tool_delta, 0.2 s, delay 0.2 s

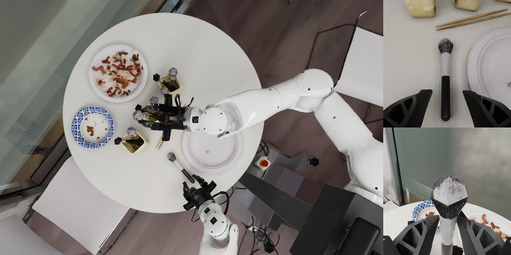R -168 808 85, -93 34 9, 6 -10 99, 18. L -10 1026 -155, -42 78 46, 75 0 66, 35. Camera 1112, 0 100 6, 100 0 0

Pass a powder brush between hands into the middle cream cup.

R493500504500500500482 L495499508500499500499
